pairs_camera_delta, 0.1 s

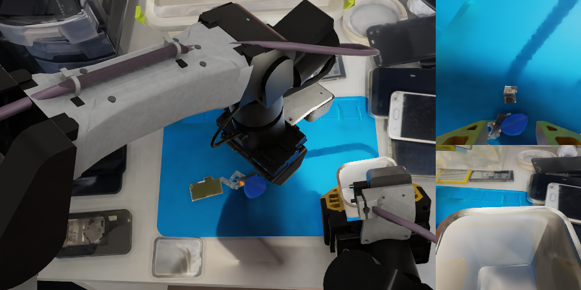R 182 58 675, -2 -69 72, 98 -14 -11, 63. L 62 17 711, 15 43 89, 69 60 -41, 34. Camera 702, -13 -42 -90

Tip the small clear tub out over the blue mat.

R: position x=-1 y=+5 z=+5 rotation rx=-0.5 ry=-0.1 rz=+0.0 grip=-4 | L: position x=+4 y=-6 z=+3 rotation rx=+0.4 ry=-1.9 rz=-0.8 grip=-1
